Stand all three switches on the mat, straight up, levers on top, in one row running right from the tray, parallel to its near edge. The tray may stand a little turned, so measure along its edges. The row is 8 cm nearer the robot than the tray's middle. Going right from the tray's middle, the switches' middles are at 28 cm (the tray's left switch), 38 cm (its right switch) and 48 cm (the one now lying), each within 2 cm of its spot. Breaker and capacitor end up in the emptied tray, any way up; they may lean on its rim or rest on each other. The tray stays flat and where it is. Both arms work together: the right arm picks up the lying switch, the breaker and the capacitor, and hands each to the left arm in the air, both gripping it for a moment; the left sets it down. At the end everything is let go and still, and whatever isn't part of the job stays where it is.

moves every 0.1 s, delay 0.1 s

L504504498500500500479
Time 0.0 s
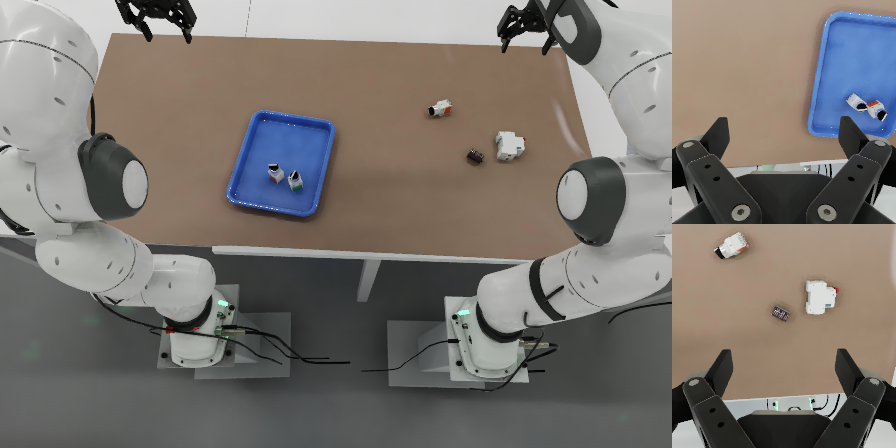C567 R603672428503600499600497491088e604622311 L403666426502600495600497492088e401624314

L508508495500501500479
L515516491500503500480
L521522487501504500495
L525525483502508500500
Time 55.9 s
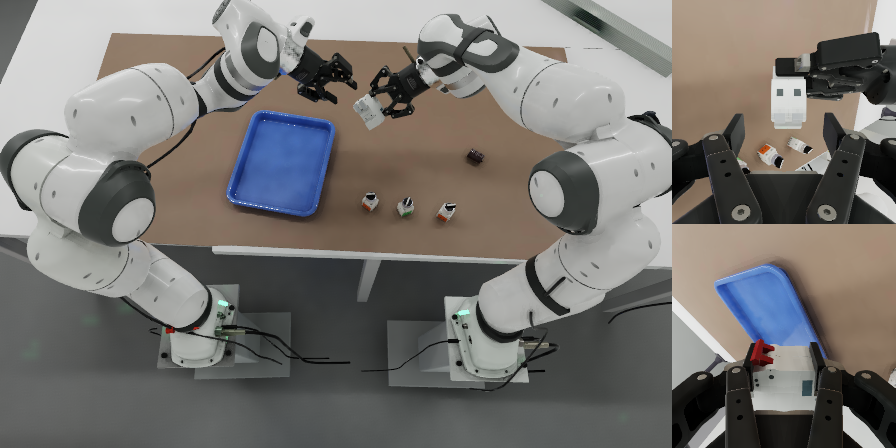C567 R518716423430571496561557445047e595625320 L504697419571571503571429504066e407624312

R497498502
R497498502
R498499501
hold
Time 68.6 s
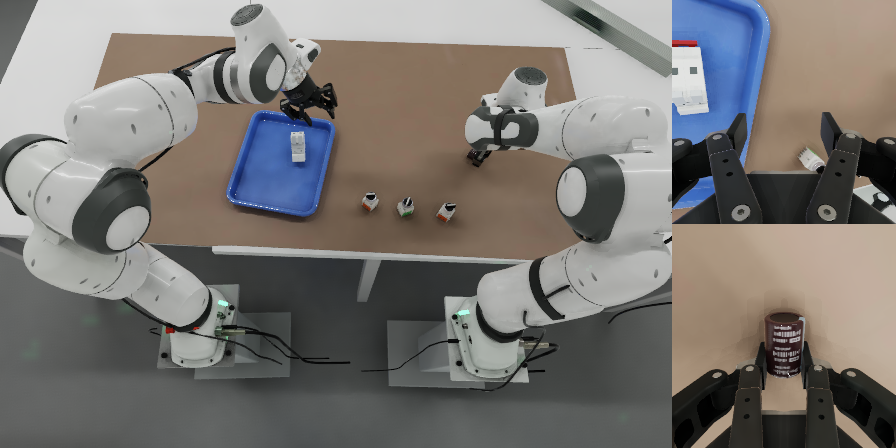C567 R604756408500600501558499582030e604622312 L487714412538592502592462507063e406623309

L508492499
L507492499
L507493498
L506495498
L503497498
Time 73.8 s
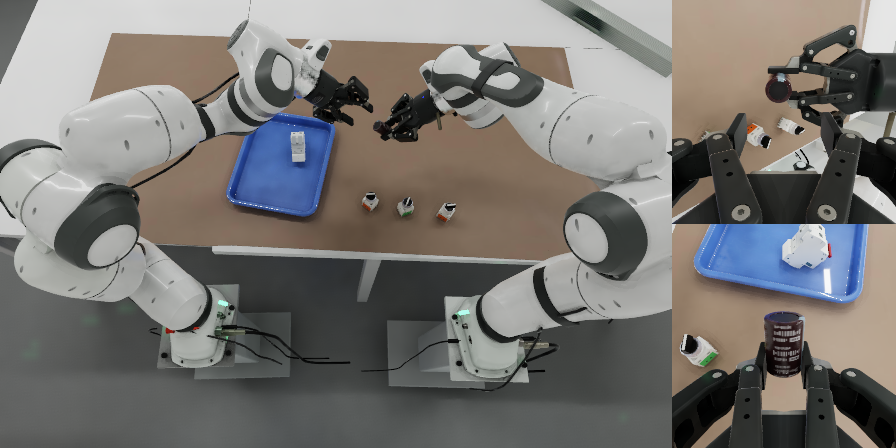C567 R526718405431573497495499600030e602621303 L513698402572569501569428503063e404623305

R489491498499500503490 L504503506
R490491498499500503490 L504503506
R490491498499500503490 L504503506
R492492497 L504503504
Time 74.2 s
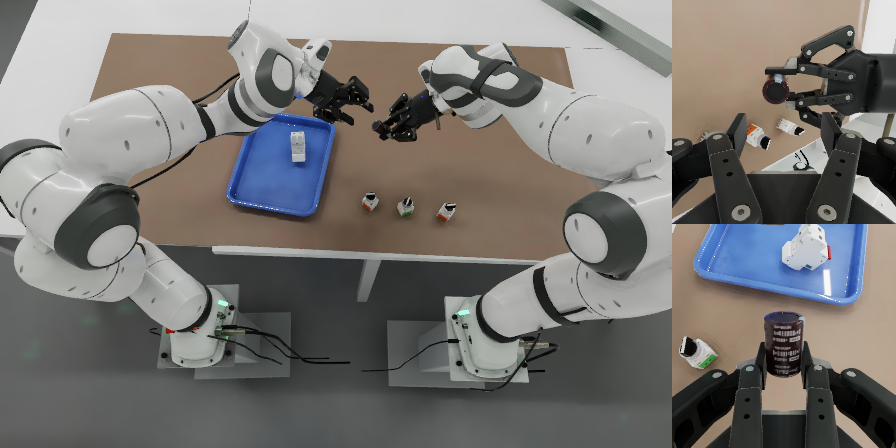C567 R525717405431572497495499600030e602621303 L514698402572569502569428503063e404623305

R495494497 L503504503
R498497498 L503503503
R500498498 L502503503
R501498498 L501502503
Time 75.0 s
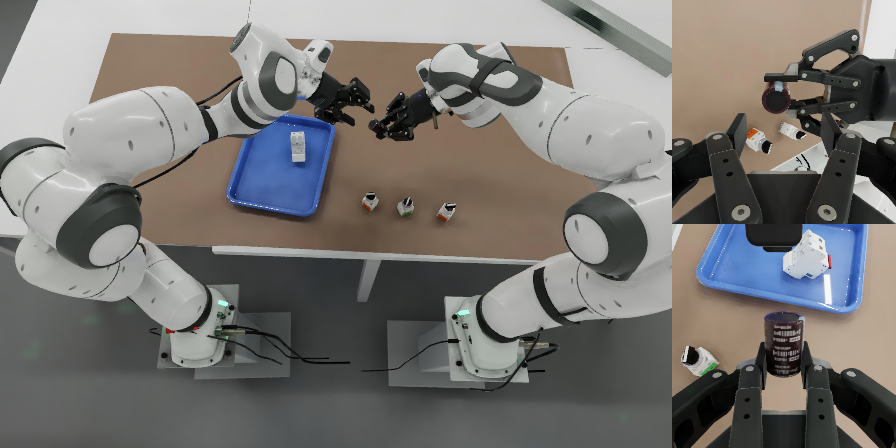C567 R523716404430571497495500600030e602621303 L514699403572570503570428503063e405623306

L501498502
L501499501
hold
hold
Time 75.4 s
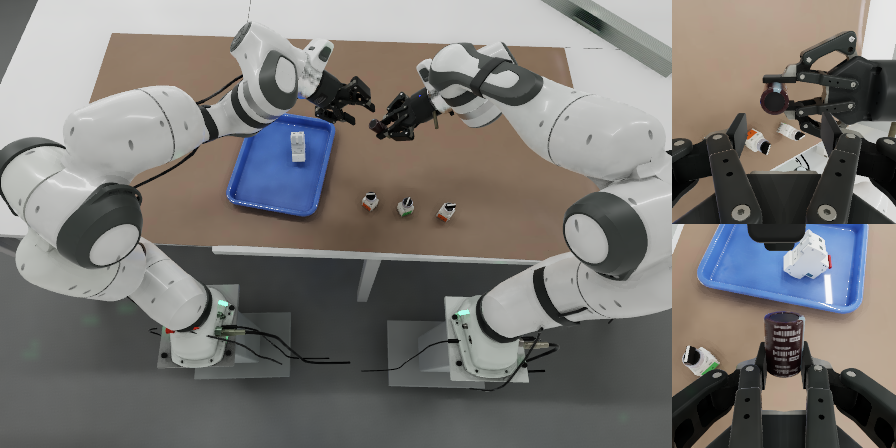C567 R523716404429571497495500600030e602621303 L515698403572569503569428503063e405623306

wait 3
L501506501
L503513502
L510521503
L516528504
L519528503
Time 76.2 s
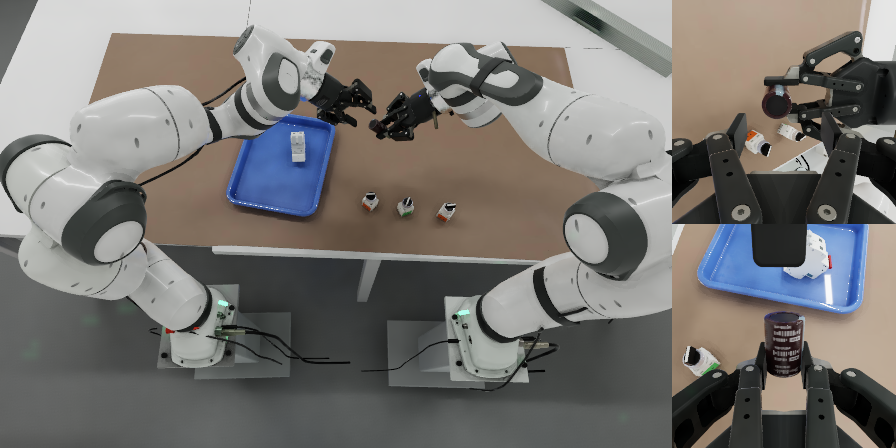C567 R523716404429571496495500600030e602621303 L516702404572569503569428503063e407623308

L520525503
L518518503
L516512503
L512507502
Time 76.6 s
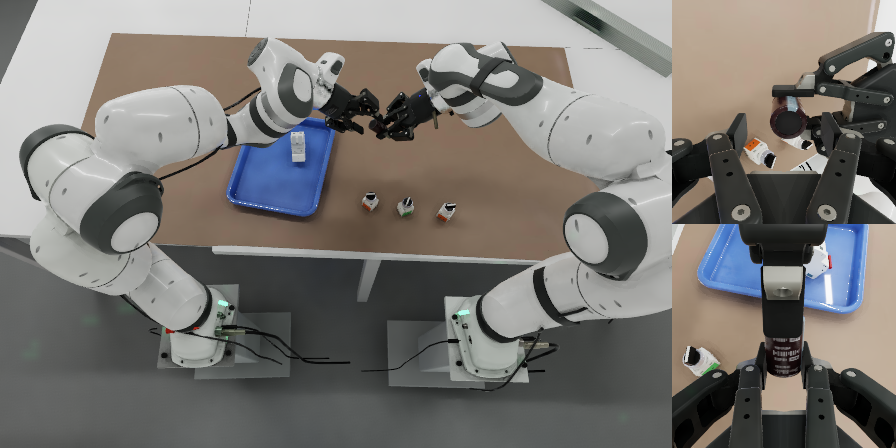C567 R523716404429571496495500600030e602621303 L521709404572570502570428504063e411624312

L510505501
L508503500
L507502500
L506501499
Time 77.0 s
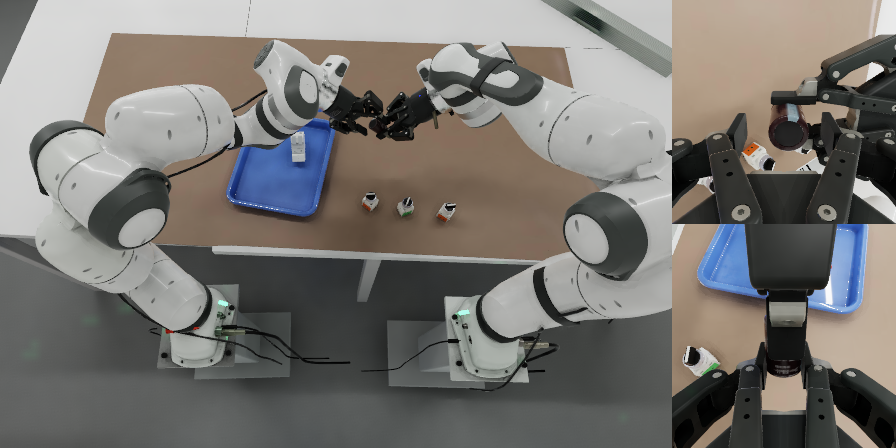C567 R523716404429571497495500600030e602621303 L523711405572570502569428504063e413625314

L504501499
L503500499
L503500499
L503500499501499500460
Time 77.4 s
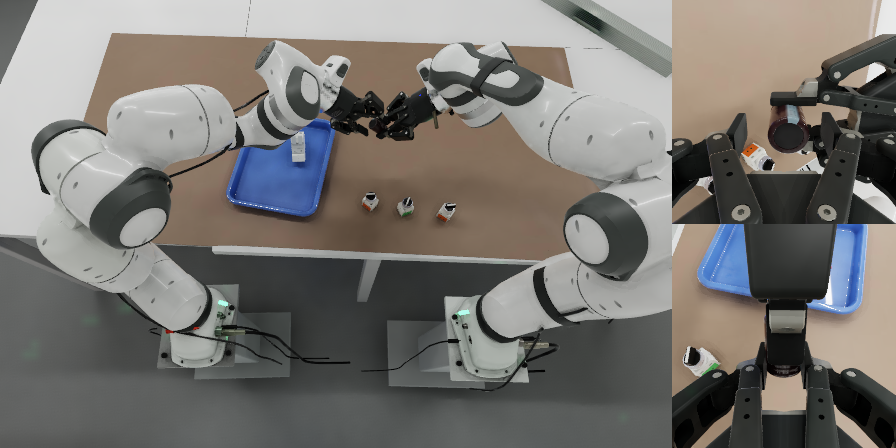C567 R523716404429571497495500600030e602621302 L524712405572569502569428504063e413625314

L502500499501500500460
L501500500501500501460
L499501500500500501460
L498500501500500501470
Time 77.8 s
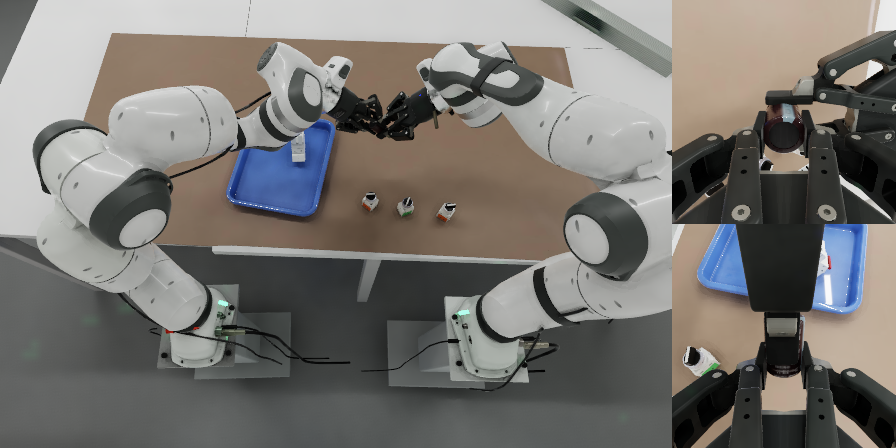C567 R523716404429571497495500600030e602621302 L525711404572569503569428503031e414625314

L498500501500500501470
L498500501500500501470
L498500501
L498500501
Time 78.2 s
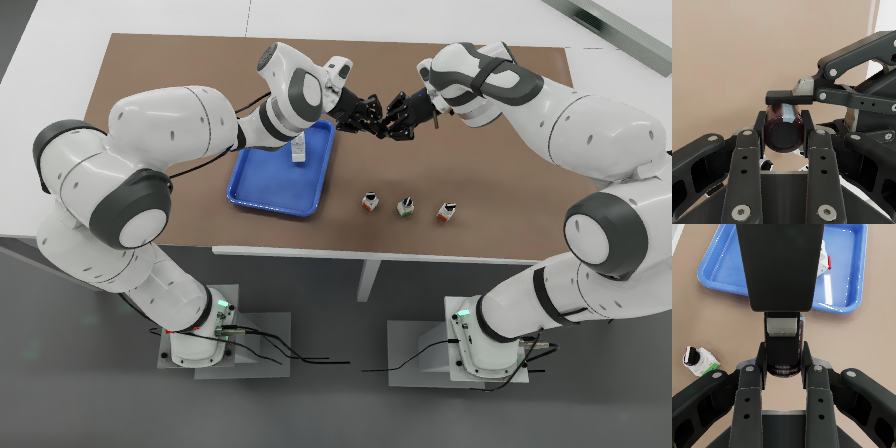C567 R523716404429571497495500600030e602621302 L525711404572569503569428503030e414625314

L498500501
L498500501
R501500499500500500534 L498500501
R501500499500500500534 L498500501
R501500499500500500534 L498500501
R501500499500500500526
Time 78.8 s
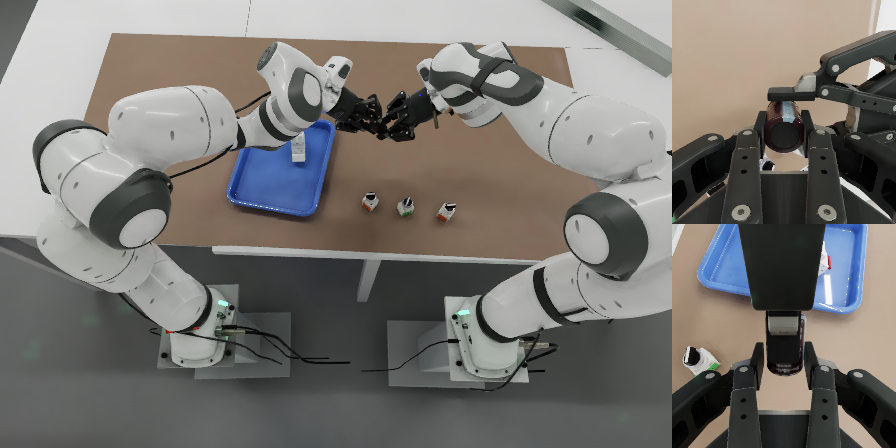C567 R523716404429571497495500600044e602621302 L524712405571570503570428502030e414625314

R505496500500500500514 L502499498
R509492500 L503499497
R518484501 L497501495
R526477501 L491504493
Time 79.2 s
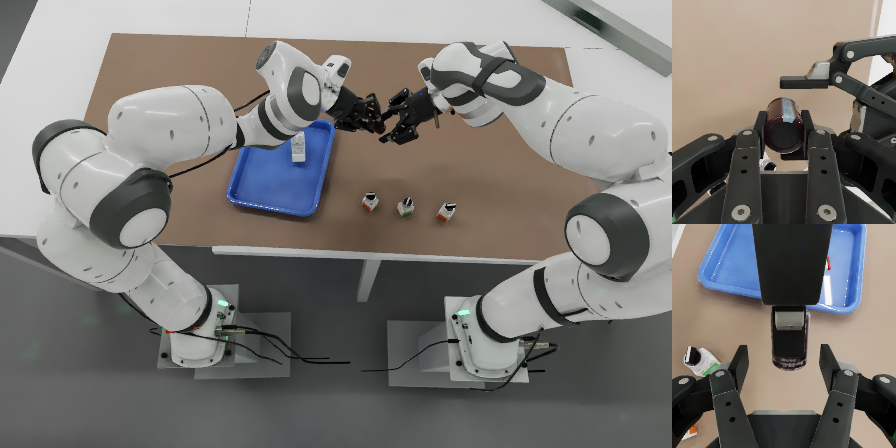C567 R524715404429570497496500600064e602621302 L524712405571570504570429503030e414625314

R534471502500500499524 L480508489499500502490
R539468503500500500524 L470511485499500504490
R541467504500500500523 L460512483499500509490
R542468505500500499511 L454510480499500513490
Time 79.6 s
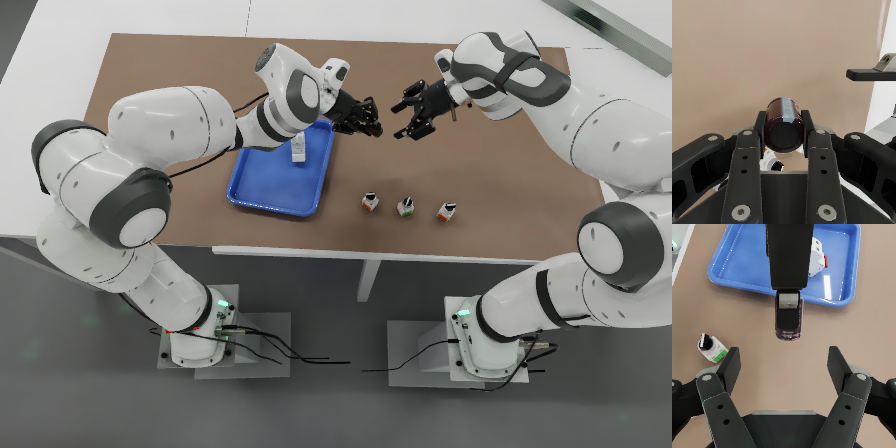C567 R531708404429570497495500600077e606620297 L522714405570571503571430503030e413625314

R542469506 L452507478499500515490
R542470507 L452506475498500515490
R535476508 L458505476498500512490
R534478508 L456507475498500514490
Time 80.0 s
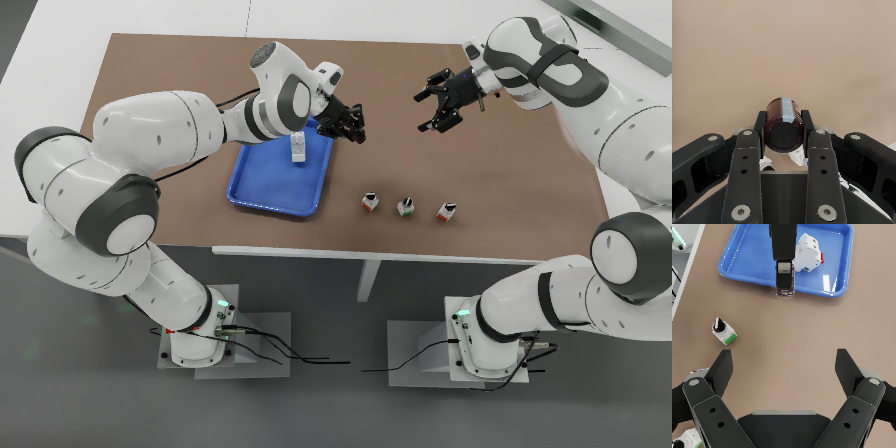C567 R545698404429570497496500600088e610621291 L510719402557582503582443503030e409624310

R533479508 L452510474498500516490
R526483508 L448512473498500519490
R520487507 L445513472498500520490
R512493507 L444513472498500520490
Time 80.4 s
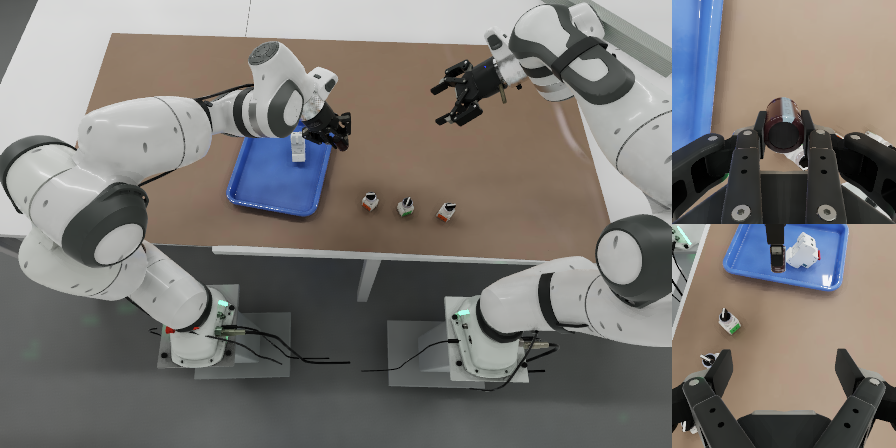C567 R553692404428570497496500600088e611621289 L499722398542591503591458504030e406623306

R507497506 L444513472498500520490
R505499506 L447514474498500519490
R505499505 L451515475498500518490
R505499506 L455518477498500517490
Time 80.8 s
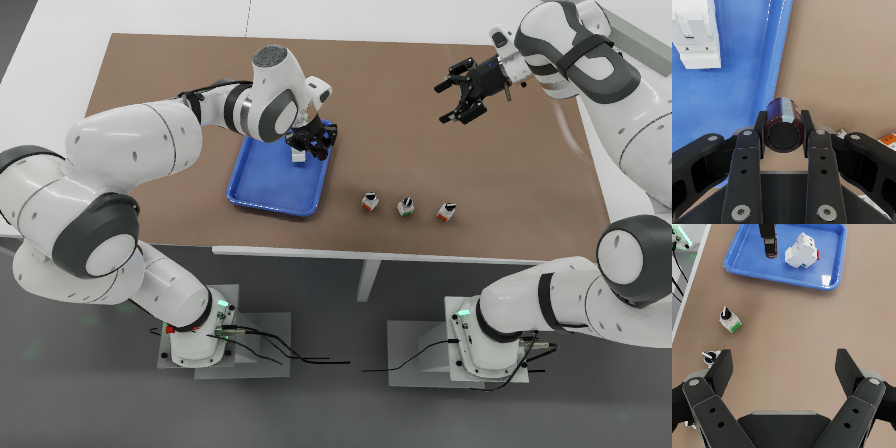C567 R555691404428570497496500600088e612621289 L486727394524597502597476504030e404623302

R504499506 L458521478498500517490
R502500505 L463526480499500514490
R500501504 L467529481499500512490
R499503503 L474533484499500508490
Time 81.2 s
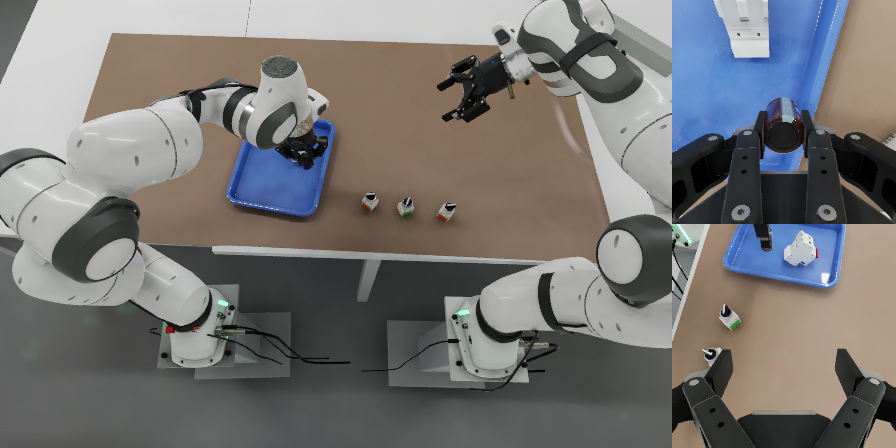C567 R556690405429570497496500600088e611621289 L476733391508600501600492504030e405623301

R498504503 L480536488499500504490
R498504503 L487535493
R499502503 L491534496
R500501502 L493528498
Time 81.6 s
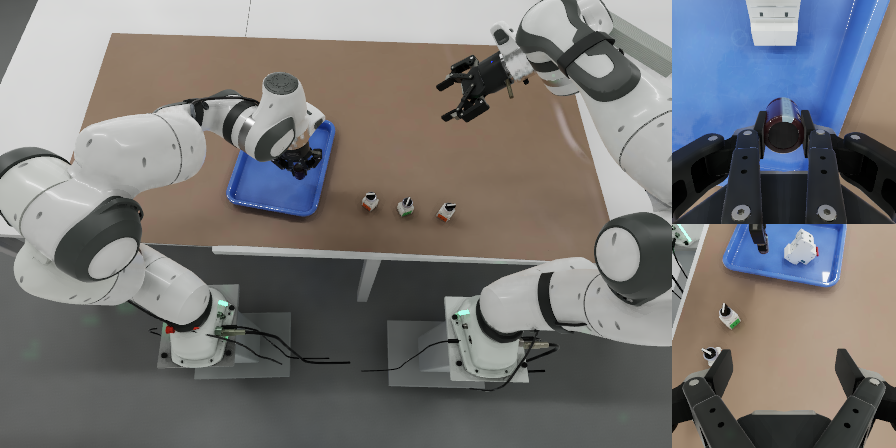C567 R556691405430571497496500600088e611621290 L471742387502600500600498504030e406623302

L495523498
L495518499
R500498499 L495515499
R500499498 L494512498
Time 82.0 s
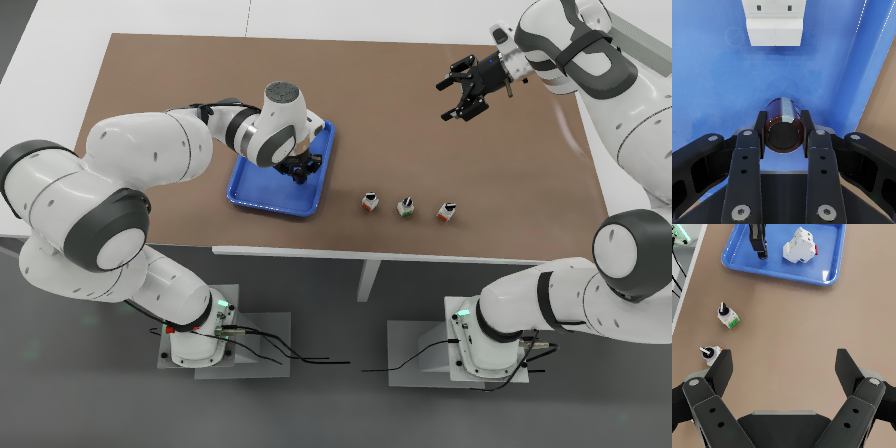C567 R556691406430571497496501600088e611621291 L471748387502600500600498504030e407623305

R499499498 L494510498
L494508498
L494507498
L494506498500500501526
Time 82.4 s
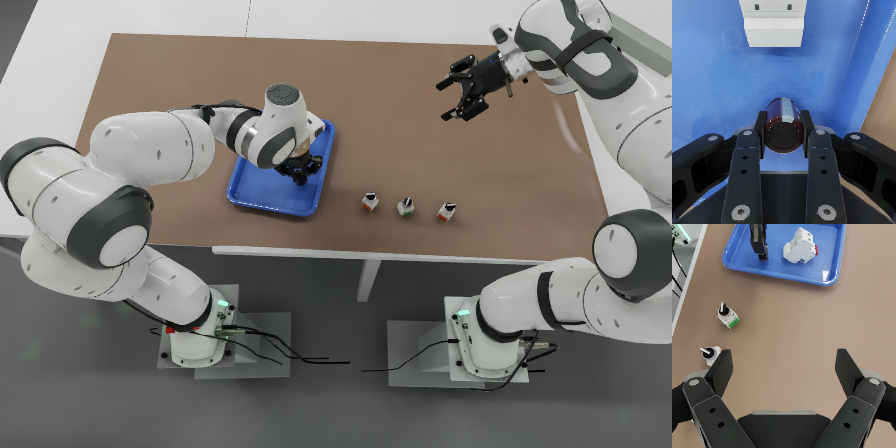C567 R556691406430571496496501600088e611621291 L471749387502600500600498504030e408623306

L494506498500500501526
L495505498500500501526
L497503499500500500518
L498495499500500500506
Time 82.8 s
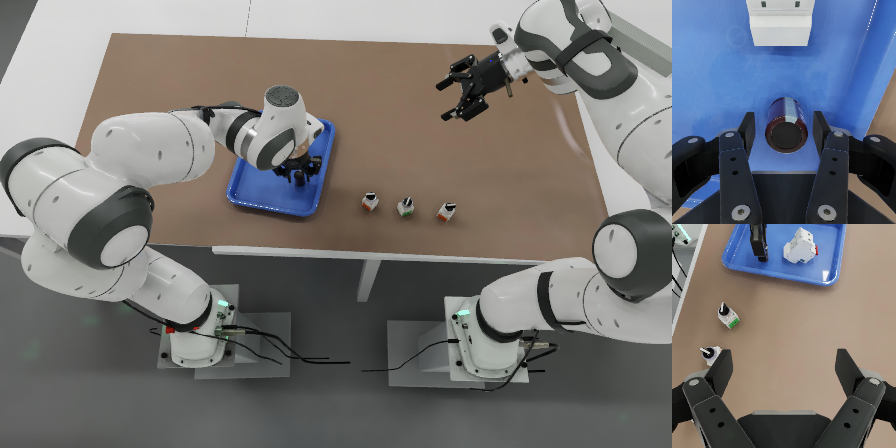C567 R556691406430571496495501600088e611621291 L470750387501600500600499504053e408623306

L499487499
L499473499
L498458499
L492446497
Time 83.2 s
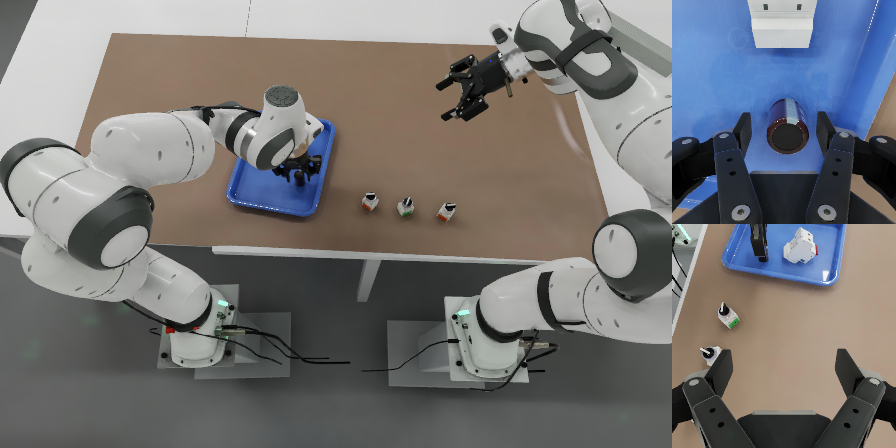C567 R556691406430571496495501600088e611621291 L470749387502600500600498505056e408623305

L487439495
L487450494
L481453492499501499532
L477458491499502499532
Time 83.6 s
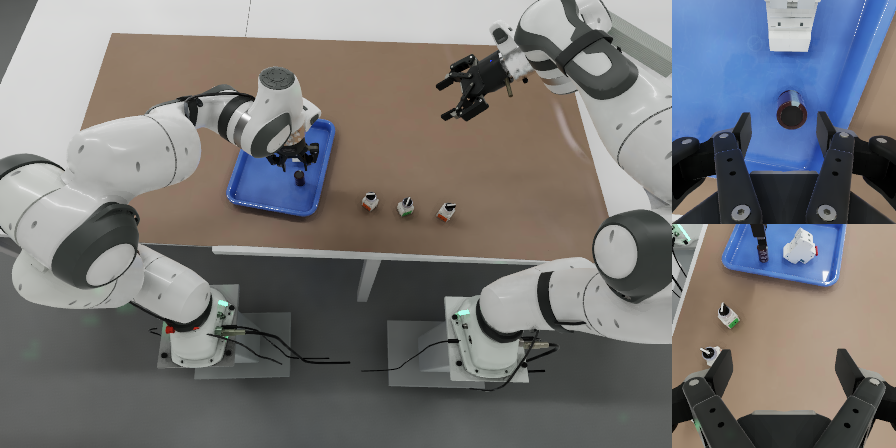C567 R556691406430571497495500600088e611621291 L468736388501600502600499506057e404623298

L478463491498502499530
L478465492498502499518
L480469491498502499506
L482472491498503499500
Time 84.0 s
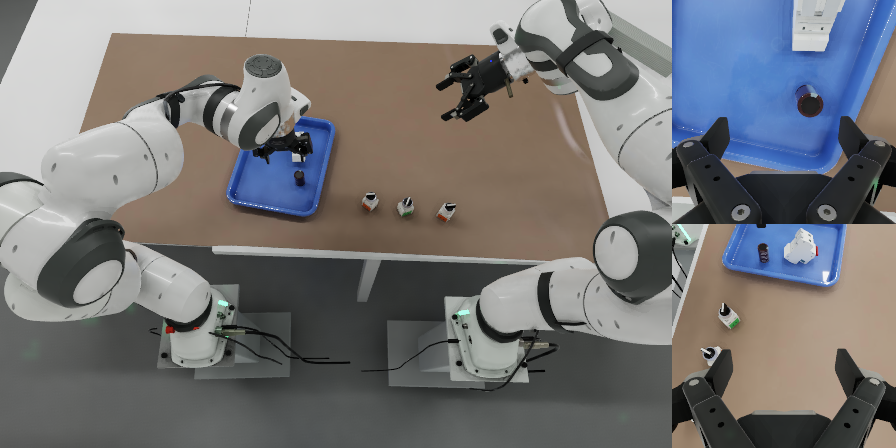C567 R556691406430571497495500600088e611621290 L463729388500600502600500507087e401623292

L484475491498503499500
L486478491498503499500
L489481492498503499500
L489482492498503499500
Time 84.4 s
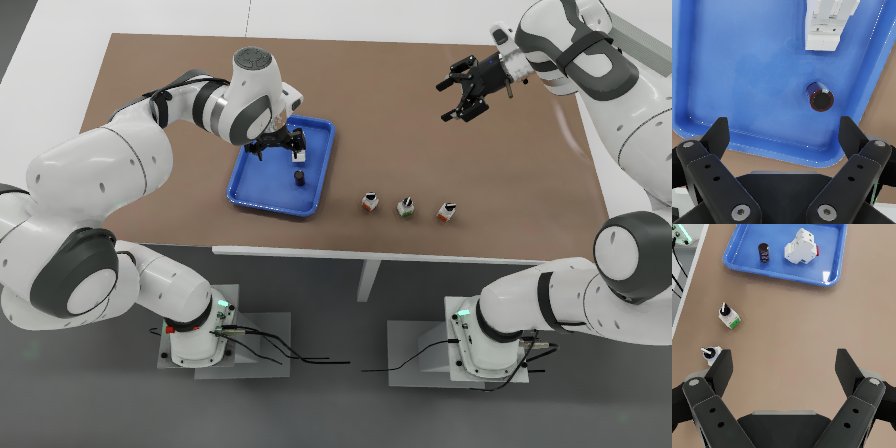C567 R556691406430571496495500600088e611621290 L459725388500600502600500507087e399623288

L490482492498503499500
L489482492498503499500
L489481492498503499500
L490482492498504499500
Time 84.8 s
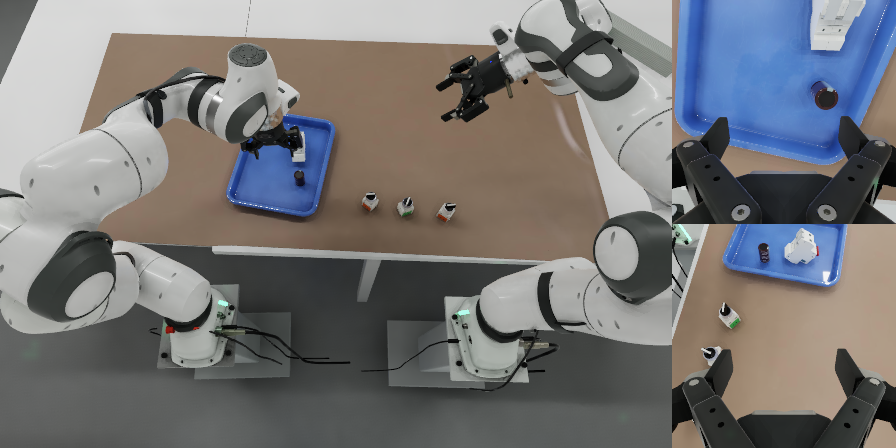C567 R556691406430571496495500600088e611621290 L456723388500600501600500508087e398624287

L492484492498504499500
L494486492499503499500
L495488492499503499500
L495488492499503499500
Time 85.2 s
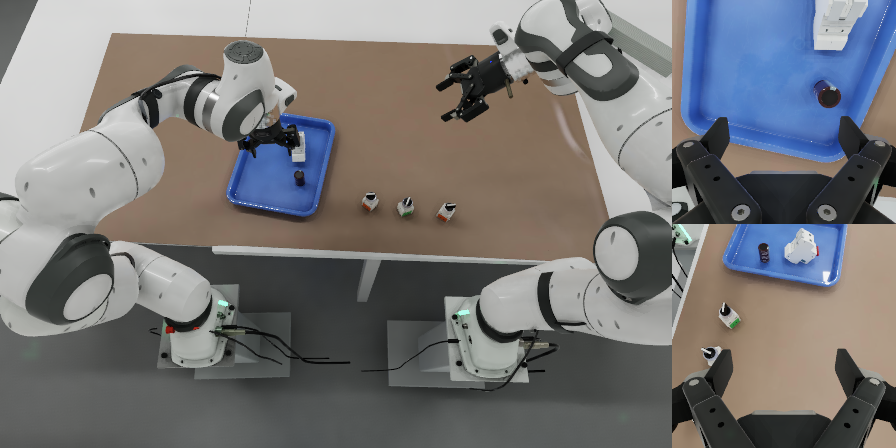C567 R556691406430571496495500600088e611621290 L455721388500600501600500507087e397624286

L496489493499503499500
L498492495
L501496496
L503500498
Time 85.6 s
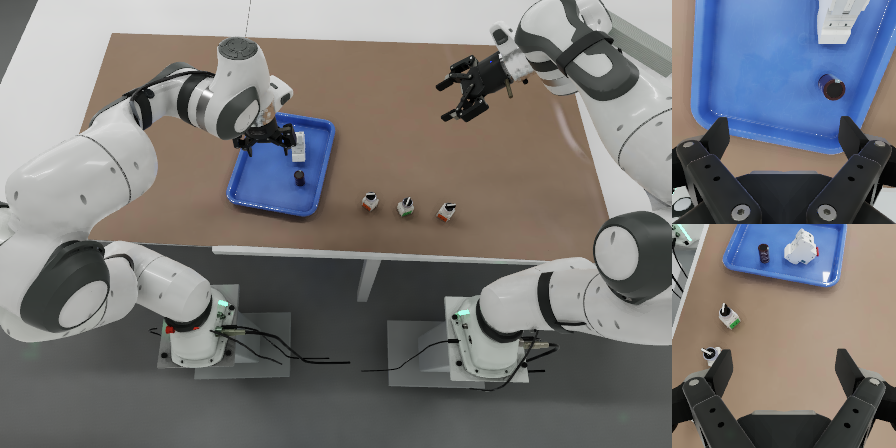C567 R556691406430571496495500600088e611621290 L453718386500600501600500505087e396624284

L504503498
L504504499
L504504499
L504504499
L503504499
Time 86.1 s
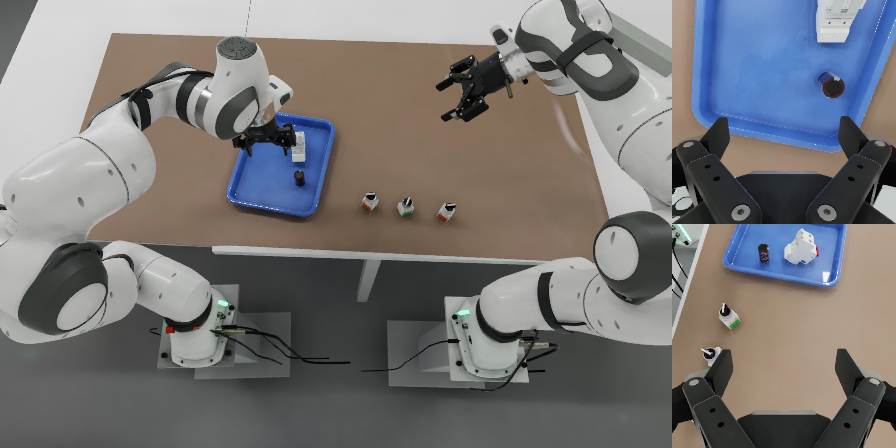C567 R556691406430571496495500600088e611621290 L453717386500600501600500504087e396624283

L503503500
L502502501
L503502502
L502501502
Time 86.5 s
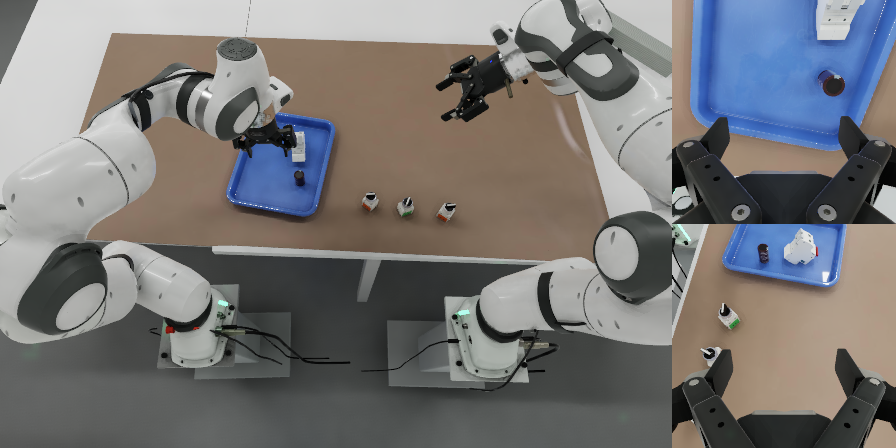C567 R556691406430571497495500600088e611621290 L454718385500600501600500504087e396624283

L502501502
L502501502
L502500502
L501500502
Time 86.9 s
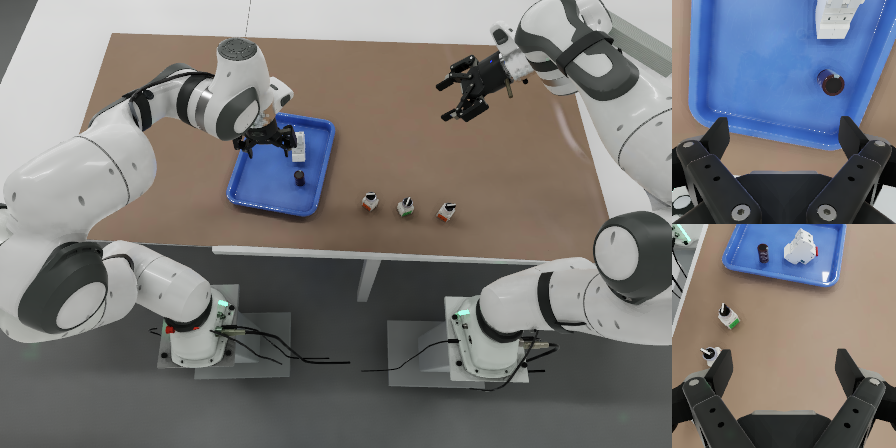C567 R556691406430571497495500600088e611621290 L454718385501600500600499504087e396624283

L501499503
L501499502
L501499502
hold
hold
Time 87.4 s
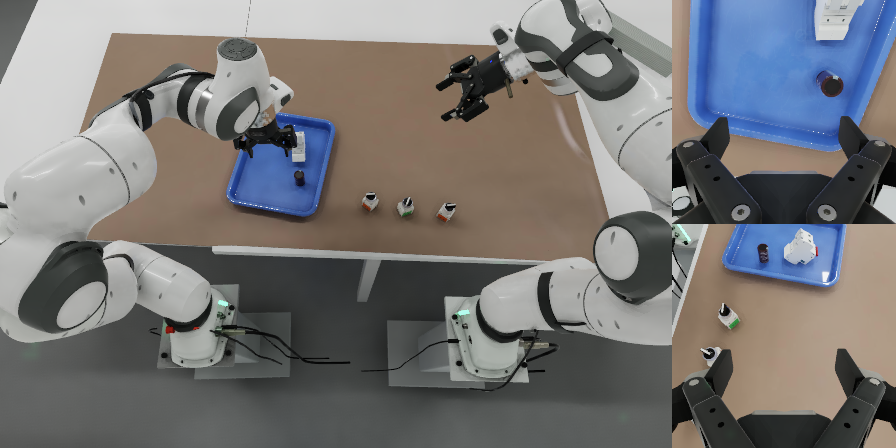C567 R556691406430571497495500600088e611621290 L454718386501600500600499504087e396624283

hold
hold
hold
hold
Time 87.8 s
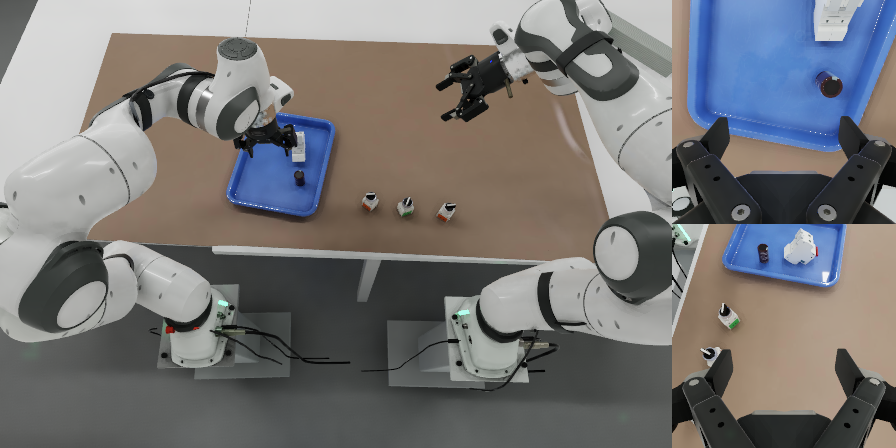C567 R556691406430571497495500600088e611621290 L454718386501600500600499504087e396624284

hold
hold
hold
hold
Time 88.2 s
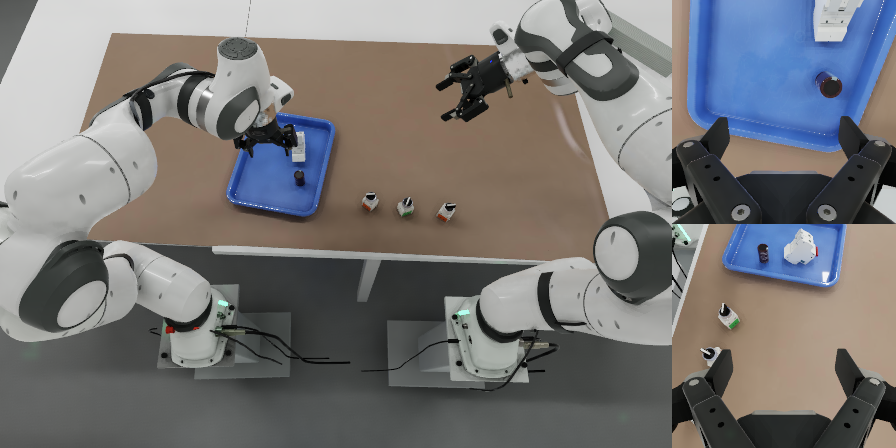C567 R556691406430571497495500600088e611621290 L454718386501600500600499504087e396624284

hold
hold
hold
hold
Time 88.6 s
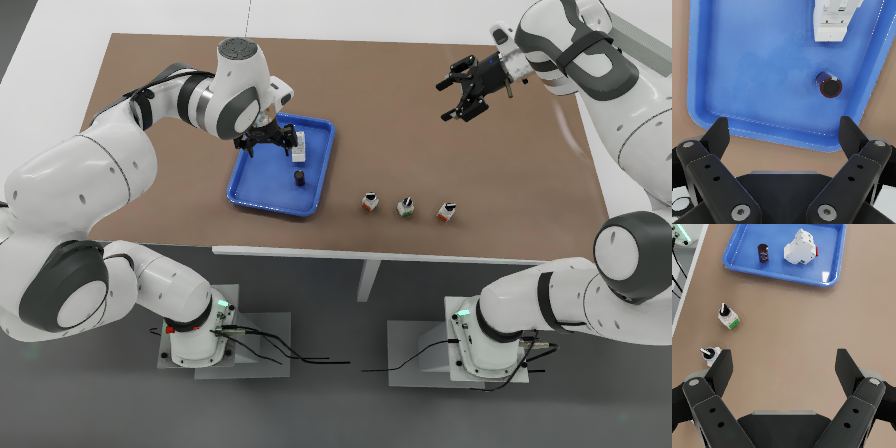C567 R556691406430571497495500600088e611621290 L454718386501600500600499504087e396624284

done
